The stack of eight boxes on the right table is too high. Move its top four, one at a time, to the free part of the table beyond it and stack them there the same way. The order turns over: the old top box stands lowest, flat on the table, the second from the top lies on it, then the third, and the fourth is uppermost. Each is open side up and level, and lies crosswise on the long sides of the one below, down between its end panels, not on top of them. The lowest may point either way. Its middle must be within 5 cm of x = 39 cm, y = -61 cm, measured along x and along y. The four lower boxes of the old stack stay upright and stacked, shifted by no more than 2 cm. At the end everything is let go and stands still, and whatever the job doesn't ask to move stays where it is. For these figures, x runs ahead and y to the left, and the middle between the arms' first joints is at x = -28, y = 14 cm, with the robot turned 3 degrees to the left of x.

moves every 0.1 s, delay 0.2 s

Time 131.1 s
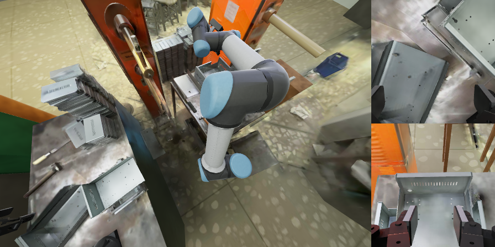C568 R554615426560574530546500411036 L347621210501600502598499483085

R519431411
R516445417
R513458427
R510473443499501501500
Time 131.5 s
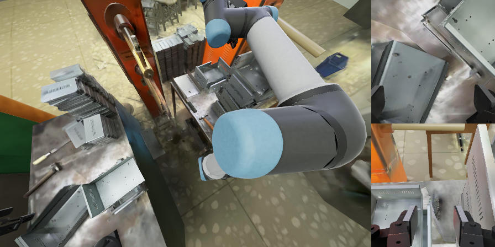C568 R560587394559575530545500411036 L347621210501600502598499483085

R507485465
R503496485
R502501497
R501503500
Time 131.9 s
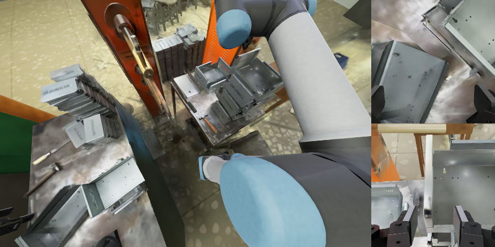C568 R563579379559575529544500410036 L347621210501600502598499483085

R501503500
R500503500
R500503500
hold
hold
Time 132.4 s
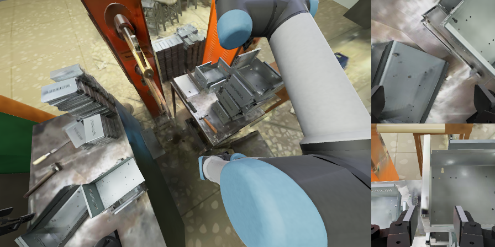C568 R563579379559576529544500410036 L347621210501600502598499483085

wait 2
R504506505
R514520516
R528539529500499500500
R540553535
R546557533
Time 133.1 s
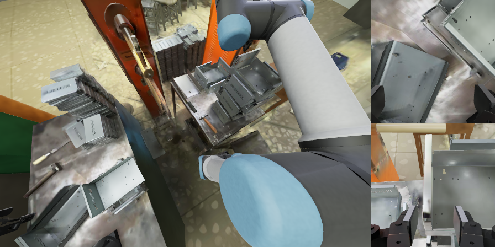C568 R567585383559576529544500410036 L347621210501600502598499483085

R543550526500499500500
R531535516
R515517507
R504505502
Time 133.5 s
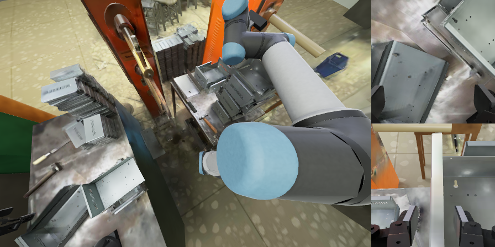C568 R582603393558576530546500411036 L347621210501600502598499483085

hold
hold
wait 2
R500500500500500500464
R500500500500500500464
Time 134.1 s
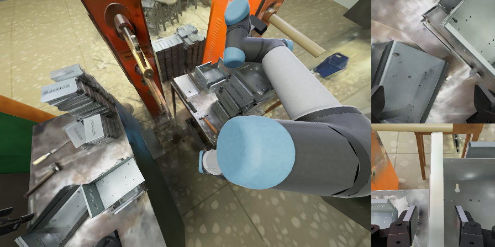C568 R583605394558576530546500411036 L347621210501600502598499483085

R500500500500500500466
R500500500500500500480
R500500500500500500491
R500500500500500500491
